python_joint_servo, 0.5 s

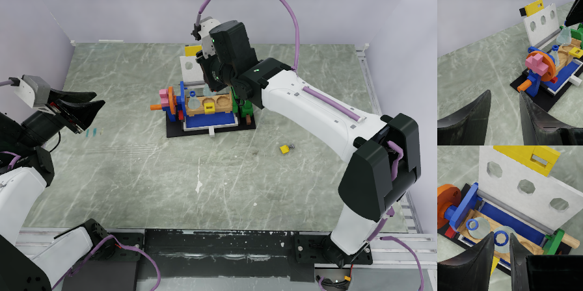R joints 39 112 94 -17 1 2, 431 34 191, 66 49 -57, 59 -81 -1, 17. L joints 28 67 29 38 66 1, 330 304 232, 79 -61 0, -61 -79 0, 32. Camera 1 -1 720, 39 1 -92, 1 -100 0
right.servo_j([0.681, 1.961, 1.634, -0.291, 0.023, 0.028])
right.gripper.move(0.017)
left.servo_j([0.484, 1.178, 0.500, 0.661, 1.145, 0.019])
left.gripper.move(0.032)

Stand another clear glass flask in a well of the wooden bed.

right.servo_j([0.681, 1.962, 1.548, -0.201, 0.030, 0.054])
right.gripper.move(0.000)
left.gripper.move(0.031)
